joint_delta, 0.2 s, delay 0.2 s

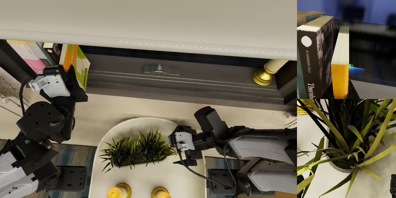R joints 38 84 12 9 -40 -51, 108 -93 -10, -11 72 -69, 99 15 0, 93. L joints -42 40 18 21 -46 -5, 274 225 253, 100 5 -1, 6 -100 8, 11. Camera -22 -2 708, 42 1 -91, 2 -100 0

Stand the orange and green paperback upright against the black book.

R500500500500500500501 L533552498560535500489
